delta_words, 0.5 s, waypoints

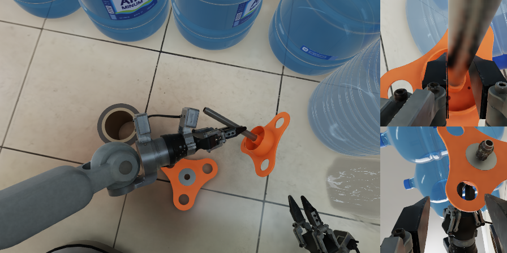R 245 587 -53, -39 -4 92, -20 98 -4, 45. L 126 595 111, 93 23 30, 32 -91 -28, 16. Camera 772, 1 98 19, 100 -1 0

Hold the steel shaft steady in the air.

R left 25 down 1 away 52 tipaway 0 close 1 L left 25 up 18 away 26 tipnear 11 ccw 3 tipright 6 close 15
